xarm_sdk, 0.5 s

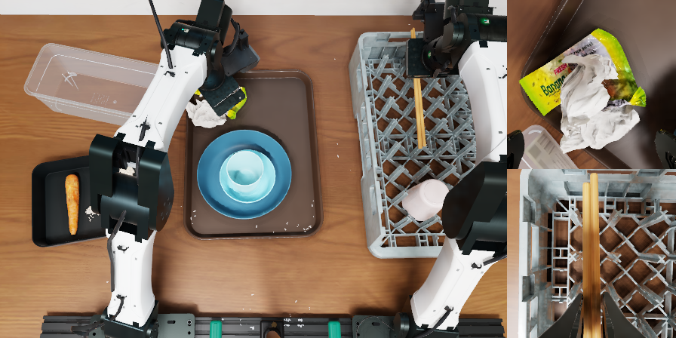R 502 -281 188, 41 1 -91, 4 -100 1, 11. L 485 118 122, 27 -6 -96, -77 -61 -17, 83. Camera 28 34 907, 33 1 -94, 1 -100 -1
right.set_servo_cartesian([501.6, -280.7, 187.6, 179.6, -24.5, 2.5])
right.set_gripper_position(103)
left.set_servo_cartesian([484.9, 117.8, 122.3, -169.7, -12.2, -54.1])
left.set_gripper_position(773)

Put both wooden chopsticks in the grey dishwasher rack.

right.set_servo_cartesian([509.0, -287.7, 166.0, 180.2, -24.3, 1.0])
right.set_gripper_position(59)
left.set_servo_cartesian([506.5, 121.6, 105.8, -169.2, -9.7, -59.5])
left.set_gripper_position(770)
